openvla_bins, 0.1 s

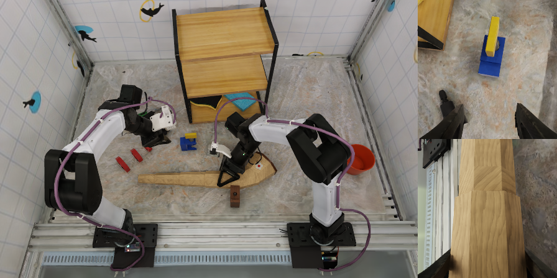R 40 133 956, -55 76 34, 8 -35 93, 54. L -144 -12 969, 54 24 81, 24 87 -43, 45. Camera 951, -4 -49 -87

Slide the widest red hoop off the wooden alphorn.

128 128 128 128 128 128 110 134 127 128 129 128 132 120
